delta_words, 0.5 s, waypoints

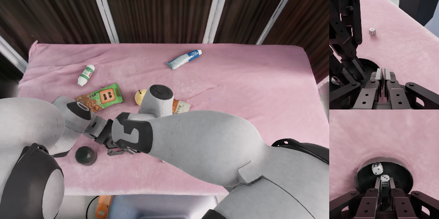R -114 823 197, -30 93 -22, 59 0 -80, 9. L -145 825 163, 73 56 -39, -47 0 -88, 4. Camera 851, -1 93 38, 100 1 0

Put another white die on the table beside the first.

R right 18 up 41 near 11 tipaway 0 close 9 L right 0 tipaway 0 close 4
